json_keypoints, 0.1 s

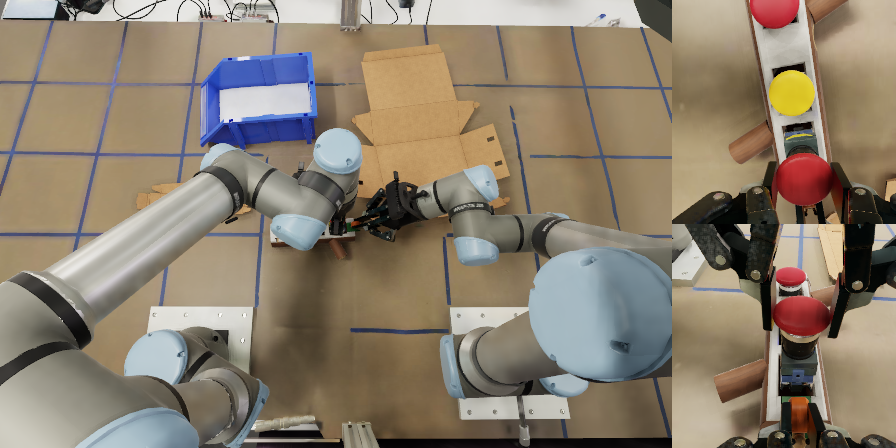R 316 -17 84, -7 77 -64, 100 9 0, 14. L 313 38 132, -2 -2 -100, 100 -7 -2, 40. Camera 28 52 959, 31 -1 -95, 0 -100 1
{"right": {"points": [324.4, -109.3, 160.6, 299.3, -18.5, 84.2, 333.0, -15.5, 84.2]}, "left": {"points": [315.7, 40.1, 251.7, 342.6, 36.0, 131.1, 283.1, 40.2, 132.4]}}

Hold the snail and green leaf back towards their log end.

{"right": {"points": [324.4, -110.7, 159.5, 306.1, -19.9, 82.6, 326.0, -18.1, 82.5]}, "left": {"points": [315.0, 40.4, 238.9, 322.2, 37.7, 118.7, 302.2, 39.1, 119.2]}}
